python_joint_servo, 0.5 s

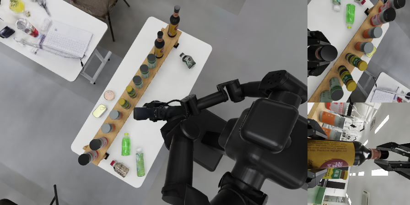R joints -11 -8 55 -80 9 -19 -37, 455 100 227, 88 36 31, 30 -93 22, 62. L joints -141 30 -137 -132 -168 -34 54, 462 135 372, 51 16 -85, 52 -84 15, 30. Camera 397 176 1124, 7 -12 -99, -86 -51 0
right.servo_j([-0.198, -0.133, 0.957, -1.396, 0.150, -0.330, -0.654])
right.gripper.move(0.062)
left.servo_j([-2.466, 0.522, -2.389, -2.299, -2.938, -0.600, 0.943])
left.gripper.move(0.030)

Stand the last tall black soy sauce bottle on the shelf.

right.servo_j([-0.308, -0.030, 1.039, -1.220, 0.140, -0.499, -0.913])
right.gripper.move(0.037)
left.servo_j([-2.626, 0.322, -2.411, -2.300, -2.907, -0.543, 0.940])
left.gripper.move(0.006)
